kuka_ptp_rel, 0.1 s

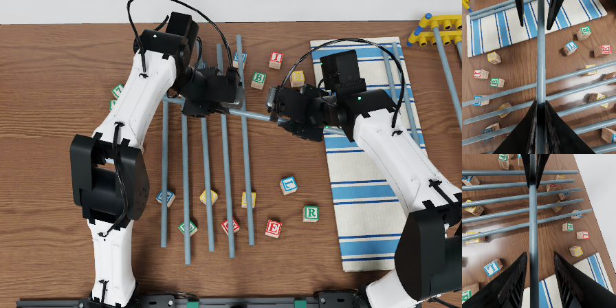R joints 13 99 75 -37 -26 -63, 390 -87 163, 32 51 -80, 95 -21 25, 39. L joints -16 127 115 -72 36 88, 414 41 155, -7 -59 -81, -97 23 -9, 12. Camera 17 31 925, 35 0 -94, -1 -100 0

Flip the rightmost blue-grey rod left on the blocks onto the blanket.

R: PTP_REL {A1 -0.06, A2 0.11, A3 0.20, A4 -0.10, A5 -0.05, A6 -0.04}
R: GRIP(40.3)
L: PTP_REL {A1 0.00, A2 0.00, A3 0.00, A4 -0.05, A5 0.00, A6 0.01}
L: GRIP(0.0)
